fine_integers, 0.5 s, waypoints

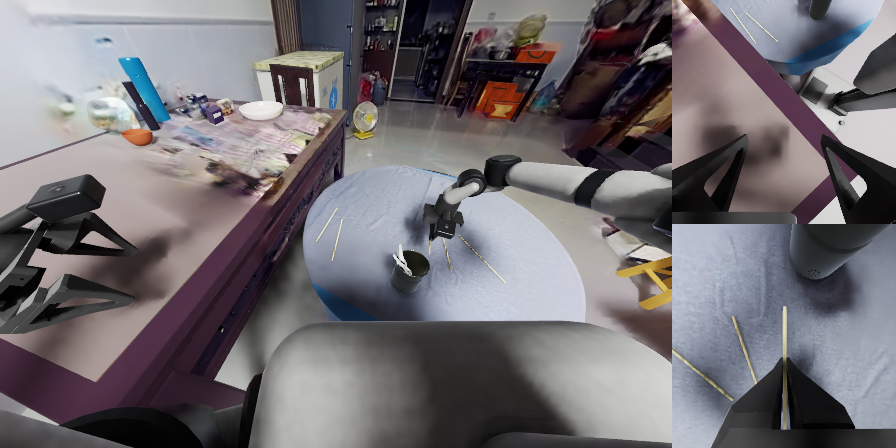R 464 -236 69, -17 8 -98, 39 92 1, 4. L 210 360 285, 27 -42 -86, -85 -53 0, 89. Base. Camera 63 62 531, 70 0 -71, 0 -100 0
46352,-23621,6927,-5892,-28978,-731,376,21037,36040,28532,24626,-13585,6622,8933,0,0,0

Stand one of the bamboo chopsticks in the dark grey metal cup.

41419,-25409,14441,-11587,-25112,-2524,0,21032,36056,28514,24650,-13607,6661,8938,0,0,0
